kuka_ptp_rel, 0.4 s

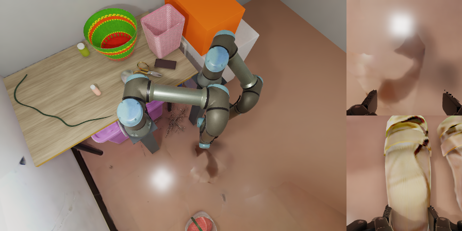R joints -56 44 55 -166 -76 31, -73 -554 27, 47 -1 -88, -1 -100 0, 49. L joints 320 6 84 -179 -107 29, -292 -176 296, -22 19 -96, 34 -90 -25, 88. Camera -349 259 1777, 28 -19 -94, -57 -82 0

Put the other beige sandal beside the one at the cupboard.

R: PTP_REL {A1 0.13, A2 0.07, A3 -0.17, A4 0.10, A5 -0.14, A6 -0.34}
R: GRIP(87.6)
